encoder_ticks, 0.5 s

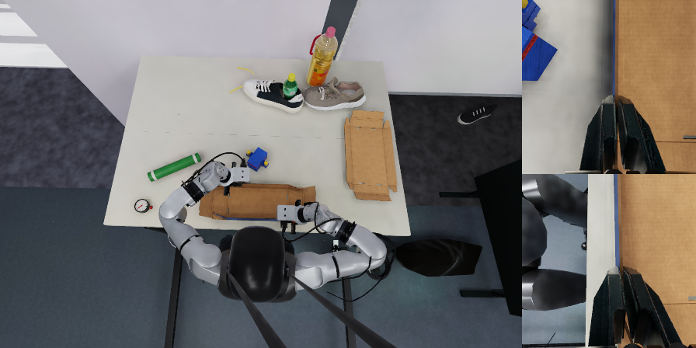R joints -41 -84 47 -43 46 35 39, 173 -79 56, -2 59 -81, 100 4 1, 2. L joints -68 57 -62 -1 -28 39 -61, 295 82 51, 2 -48 -88, -100 -4 -1, 2. Camera 14 4 1000, 33 0 -95, 6 -100 2
1585,1092,2586,1557,2573,2446,2491,2,1276,2700,1346,2039,1726,2492,1349,2

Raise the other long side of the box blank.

1509,1181,2605,1691,2518,2456,2584,0,1219,2604,1324,2278,1776,2382,1265,0
